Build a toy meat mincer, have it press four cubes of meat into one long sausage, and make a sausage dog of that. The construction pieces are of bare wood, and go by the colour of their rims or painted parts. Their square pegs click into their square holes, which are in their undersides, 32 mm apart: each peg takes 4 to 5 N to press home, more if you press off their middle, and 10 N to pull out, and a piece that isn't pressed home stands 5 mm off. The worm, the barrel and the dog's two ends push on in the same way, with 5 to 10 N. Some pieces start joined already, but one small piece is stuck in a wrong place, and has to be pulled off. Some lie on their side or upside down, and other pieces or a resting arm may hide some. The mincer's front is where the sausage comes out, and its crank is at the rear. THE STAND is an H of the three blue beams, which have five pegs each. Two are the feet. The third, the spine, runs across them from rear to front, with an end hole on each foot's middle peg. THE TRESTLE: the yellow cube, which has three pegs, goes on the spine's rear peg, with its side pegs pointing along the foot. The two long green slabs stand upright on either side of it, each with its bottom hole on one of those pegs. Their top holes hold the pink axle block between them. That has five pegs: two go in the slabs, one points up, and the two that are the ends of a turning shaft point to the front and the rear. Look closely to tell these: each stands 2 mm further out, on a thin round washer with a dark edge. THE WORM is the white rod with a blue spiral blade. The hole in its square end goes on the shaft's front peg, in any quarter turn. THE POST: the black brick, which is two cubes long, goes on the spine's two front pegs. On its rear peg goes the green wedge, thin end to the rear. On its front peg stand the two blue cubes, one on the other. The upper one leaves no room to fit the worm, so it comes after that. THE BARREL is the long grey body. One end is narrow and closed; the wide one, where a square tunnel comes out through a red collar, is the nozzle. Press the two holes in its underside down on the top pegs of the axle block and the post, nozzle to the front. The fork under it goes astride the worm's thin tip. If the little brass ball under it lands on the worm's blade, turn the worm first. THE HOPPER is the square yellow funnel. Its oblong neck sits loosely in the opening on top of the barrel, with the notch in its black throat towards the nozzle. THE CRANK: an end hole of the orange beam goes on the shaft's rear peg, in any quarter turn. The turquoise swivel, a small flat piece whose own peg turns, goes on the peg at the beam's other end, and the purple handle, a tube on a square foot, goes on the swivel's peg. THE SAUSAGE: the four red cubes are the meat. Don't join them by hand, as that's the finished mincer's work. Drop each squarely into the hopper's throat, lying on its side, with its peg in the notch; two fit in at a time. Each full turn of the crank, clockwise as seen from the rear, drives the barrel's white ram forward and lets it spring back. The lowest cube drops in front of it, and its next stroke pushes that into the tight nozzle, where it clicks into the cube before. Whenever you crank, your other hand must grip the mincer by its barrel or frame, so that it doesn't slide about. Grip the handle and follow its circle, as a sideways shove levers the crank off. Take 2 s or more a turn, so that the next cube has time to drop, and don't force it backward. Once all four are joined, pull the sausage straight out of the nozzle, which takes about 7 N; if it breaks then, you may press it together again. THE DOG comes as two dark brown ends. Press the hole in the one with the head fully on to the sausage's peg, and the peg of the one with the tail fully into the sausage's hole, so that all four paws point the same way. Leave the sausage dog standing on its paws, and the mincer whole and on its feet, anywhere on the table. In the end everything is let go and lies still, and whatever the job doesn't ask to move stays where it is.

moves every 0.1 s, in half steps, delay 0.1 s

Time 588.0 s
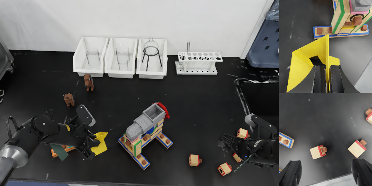C551 R573650318483589542588533467056 L465657326550582529559492420003

L491476522514492503498
L491476522514494501498
L493476522514494501498
L493478522514494501498
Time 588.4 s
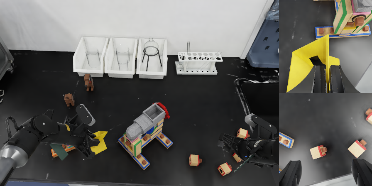C551 R573650318483589542588533467056 L465657327549582530560493420003

L493478522514494501498
L493476522514494501498
L493476520514494501498
L493478520514494501498
L493478520514494501498
L493478520514494501498
L493478520512494501498
L493478520512494501498
L495482518510496502498
L495484516510496502498
L495484516510496502498
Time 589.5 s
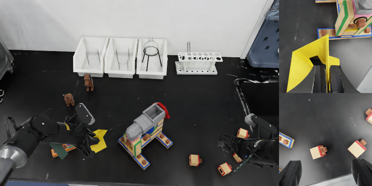C551 R573650318483589542588533467056 L464656327549581532560495420003

L495484514510496502498
L495486514508496502498
L495486514508496502498
L495486514508496502498
L495486514508496502498
L495486514508496502498
L497486514508496502498
L497488512506496500498
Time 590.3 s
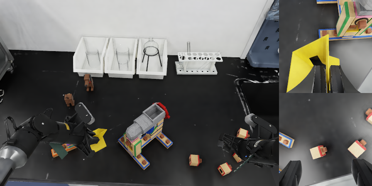C551 R573650318483589542588533467056 L464655328548581534561496421003

L498492508
L498494506
L498494506
L498494506
L498494506
L498494504
L498496502
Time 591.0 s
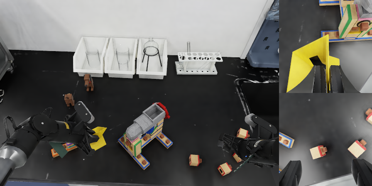C551 R573650318483589542588533467056 L464655329548580535562497421003

hold
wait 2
L502488508506500504498
L505478514508502506498
L513456527517504511498
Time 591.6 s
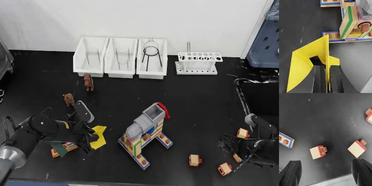C551 R573650318483589542588533467056 L464653330548580537562500421003

L522438537521504517498
L530428547525504523498
L534426550525502525498
L540438550523498525498
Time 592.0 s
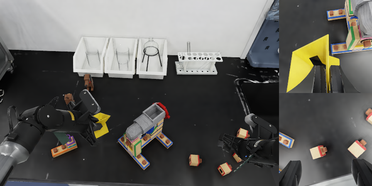C551 R573650318483589542588533467056 L469641336541579546558516420003

L542452548521496523498
L540462542521496521498
L538468538521496519498
L526474533519496515498
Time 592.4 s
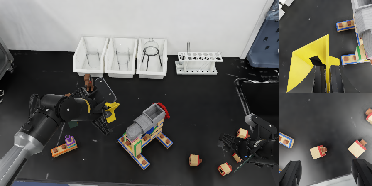C551 R573650318483589542588533467056 L477634342532579553556529422003

L517480527517496511498
L505484524512496507498
L501488520512498505498
L497488518510498506498
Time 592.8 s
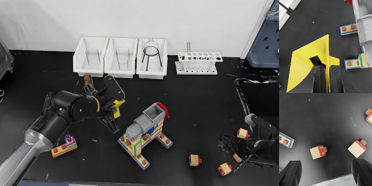C551 R573650318483589542588533467056 L480633343529578555557532424003

L497490516510500506498
L497490516510500506498
L495492516510500506498
L495490516510500506498
L495490516510500506498
L495492516510500506498
L495492516510500506498
L495492516510500506498
L495490516510500506498
L495490516510500506498
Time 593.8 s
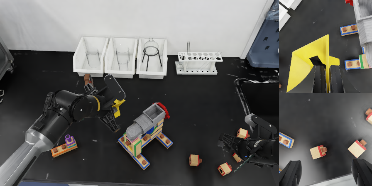C551 R573650318483589542588533467056 L479633343529578555556533424003

L499492514508500504498
L499490514508500504498
L499490514508500504498
L499490512508500504498
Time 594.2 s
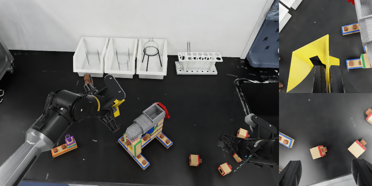C551 R573650318483589542588533467056 L479633344528578556556534424003

L499492512508500502498
L499492512508500502498
L499492512508500502498
L498492510508500502498
L498492510508500502498
L498492510508500504498
L498494510508500504498
L498494510508500502498
L496492510506500502498
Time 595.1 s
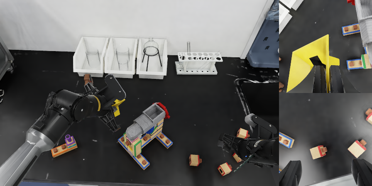C551 R573650318483589542588533467056 L479633344528578556556534425003

L496494510506500502498
L501490512508500504498
L505486514510500506498
L521476517514498509498
L535468522521496511498
L549460524527496513498
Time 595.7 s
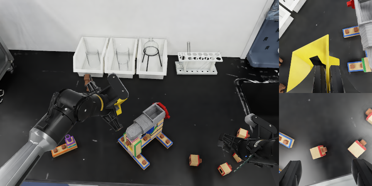C551 R573650318483589542588533467056 L483631345526576559555538426003

L555454525531496513498
L563446521533496510498
L567442519536496508498
L569444513536498506498
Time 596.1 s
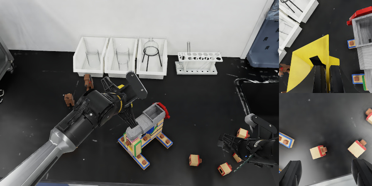C551 R573650318483589542588533467056 L495626347521570568554549432003

L570448507538498506498
L572458499538500508498
L572464493536502508498
L548466498530502507498
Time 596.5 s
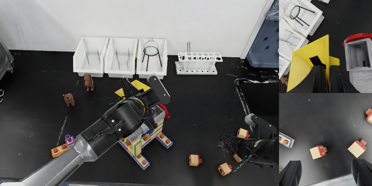C551 R573650318483589542588533467056 L508624345519561577553559439003

L536472496528502505498
L530478495526502507498
L526482495524504509498
L522488497522504509498
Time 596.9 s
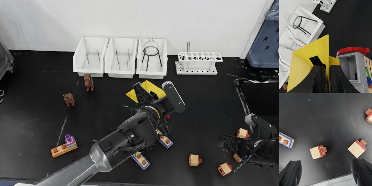C551 R573650318483589542588533467056 L515624342520556581552564443003

L514492499520504509498
L506490502520502509498
L502490504518502509498
L502488504518502509498
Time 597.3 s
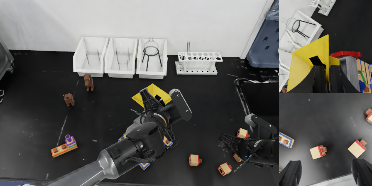C551 R573650318483589542588533467056 L518627341520554582551566444003

L500488504518502509498
L498484506516502509498
L494484508516502509498
L492486508516502509498
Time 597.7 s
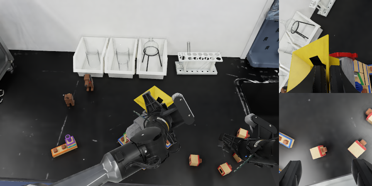C551 R573650318483589542588533467056 L519629340520553582550567445003

L492482508516502507498
L492478508514502507498
L490476508514502507498
L490476508514500509498
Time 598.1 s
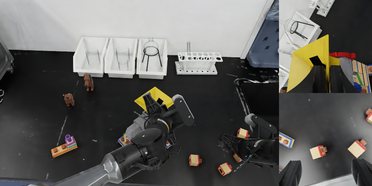C551 R573650318483589542588533467056 L520630340521553582550567445003

L490476508514500509498
L488474509514500509498
L488472509514500507498
L486472509516500507498
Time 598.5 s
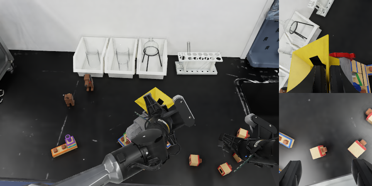C551 R573650318483589542588533467056 L520630340521553582550567444003

L486472509516500507498
L488472509514500507498
L488470509514500507498
L488470509516502509498
L488470509516502509498
L488476509514504507498
L488480509514506505498
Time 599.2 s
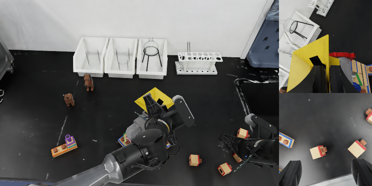C551 R573650318483589542588533467056 L520630340521553582550567444003

L486478509514508503498
L482472509516508501498
L480464511516504501498
L482462511516502503498
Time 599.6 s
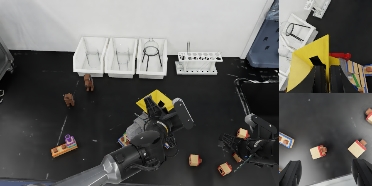C551 R573650318483589542588533467056 L520633340525553581548566442003

L482462509516500505498
L482462509516500505498
L482462509516500505498
L482462509516500505498
L482462509516500505498
L484468509514500505498
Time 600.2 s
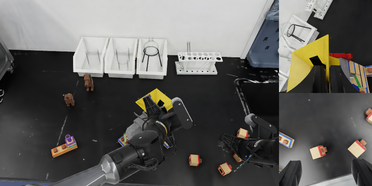C551 R573650318483589542588533467056 L520630340525551582548567444003

L488478507510500504498
L492490506506500504498
L496496504
L496496504
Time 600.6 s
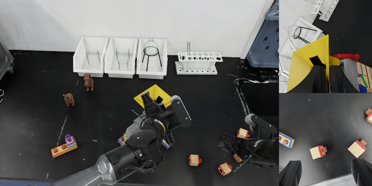C551 R573650318483589542588533467056 L519628341524549584547569446003

L496496504
L498496502
L498496502
L498496504
L496496504
L498496502
L498496502
L498496504
L498502504
L498508504502498504498
L498512504
L498516504500496504498
L500520504500496506498
L500522504500496506498
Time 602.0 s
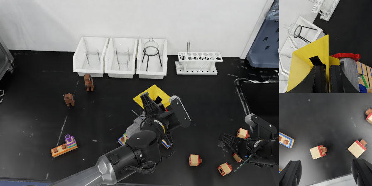C551 R573650318483589542588533467056 L518629341524548584549569447003

L498526506502498508498
L498526504500498508498
L500522504500498506498
L502516504
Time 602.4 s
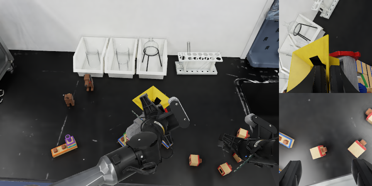C551 R573650318483589542588533467056 L518631341522549584550569447003

L502514502502500506498
L502512502502502508498
L504512502502502508498
L504510502502502506498
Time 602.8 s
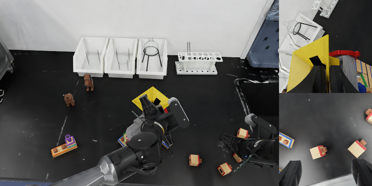C551 R573650318483589542588533467056 L518632341522549584550569447003

L504510502502500506498
L502510502502500506498
L502508502502500506498
L502510502500500506498
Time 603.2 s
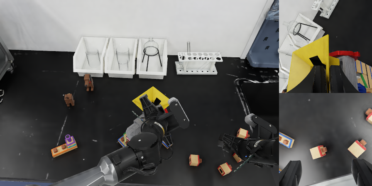C551 R573650318483589542588533467056 L518632341522548585550569447003

L502510502500502506498
L502510502500500508498
L502510502502500508498
L502510502502500508498
L504510502500502508498
L504510500500502508498
L506510500500504508498
L508512500498504508498
L508516500498504508498
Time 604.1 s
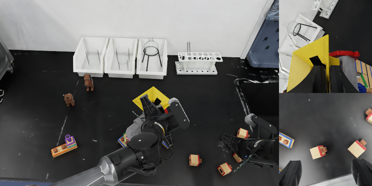C551 R573650318483589542588533467056 L518632341523549584548569447003

L506518502500502506498
L506516502
L504516502
L504514502500502506498
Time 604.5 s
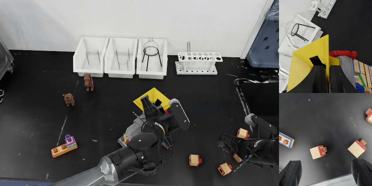C551 R573650318483589542588533467056 L518633341523549584548569446003

L504514502500502506498
L504512502500502508498
L502512502500500508498
L502512502500500508498
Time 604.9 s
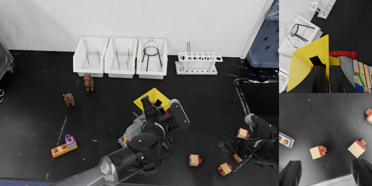C551 R573650318483589542588533467056 L519633341523549584548569446003

L502512502500500506498
L502512502500500506498
L502512502500500506498
L502512502500500506498
L502512502500500506498
L502510502500500506498
L500510502
L500508502
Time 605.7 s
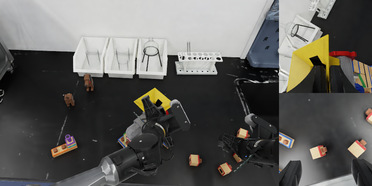C551 R573650318483589542588533467056 L519633341523549584547570446003

L500508502
L500508502
L500508500
L500508500
L500508500
L498508500
L500508500
L500506500
L498506500
L498506500
L498508500
L500510500
L498514500
L498518502500498502498
L498520500
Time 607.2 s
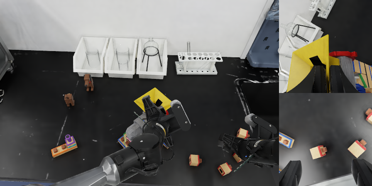C551 R573650318483589542588533467056 L519633341523549584546571447003

L498520500
L498518500
L498518500
L498518500
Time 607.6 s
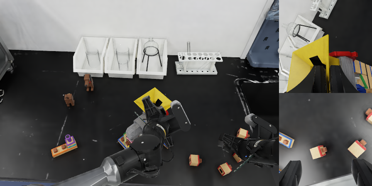C551 R573650318483589542588533467056 L519634341522548585547571448003

L498518500
L498518500
L498518500
L498516500
L500516500
L500516500
L498516500
L498516500
L498516500
L500516500
L498516498
L496514498496498500498
L496514498494496500498
L494514498494496500498
L496518498494496500498
L496522498494496500498
L496524500494496500498
L496526500494496500498
L496524500494496500498
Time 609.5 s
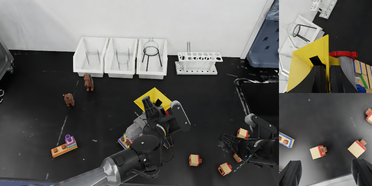C551 R573650318483589542588533467056 L519634341522548585547571448003

L496524498494498500498
L496524498494498500498
L498524498494498500498
L498524498494498500498
L498524498494498500498
L498524498494498500498
L498524498494498500498
L498524498494498502498
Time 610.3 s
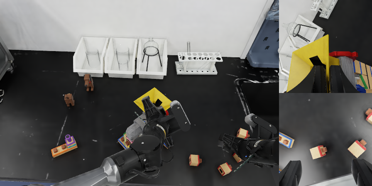C551 R573650318483589542588533467056 L519634342522547585547571448003

L498522498494498502498
L498522498
L498522498
L498522498
L498522498
L498520498
L498520498
L498520498
L498520498
L498520498
L496520498
L496520500
L494518500
L492516500
L492516500
L490516500
L488514503
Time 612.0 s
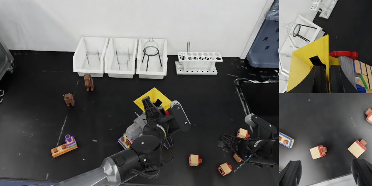C551 R573650318483589542588533467056 L519634342522548585547571448003

L486512503
L486510503
L486512503
L490512502
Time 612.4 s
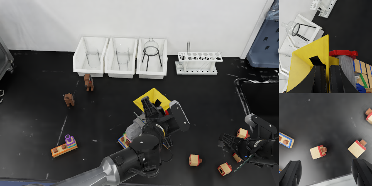C551 R573650318483589542588533467056 L518634342522548585547571447003

L492514502
L494516502
L496518500
L498518500
L500520502
L498520502
L498518500
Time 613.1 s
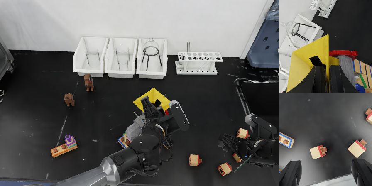C551 R573650318483589542588533467056 L518635342522548585548570447003

L498516500
L498514500
L498504500
L498504500
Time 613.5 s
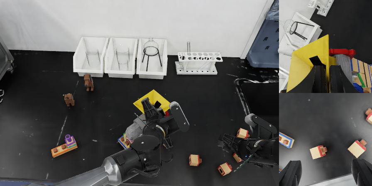C551 R573650318483589542588533467056 L518636342522549584547570447003

L498504500
L498504500
L498504500
L498504500
L498504500
L498504500
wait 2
L498504500500500500526
L500502500500500498526
L502496500500500496517
L504470502504500492500
L504464498506500490500
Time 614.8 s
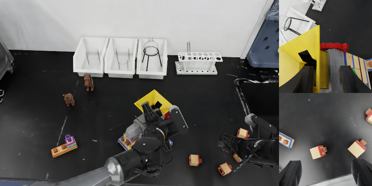C551 R573650318483589542588533467056 L518642341520553583546569444028

L504462496506500490500
L501454482506500490500
L496446468506502490500
L490436450504500490500
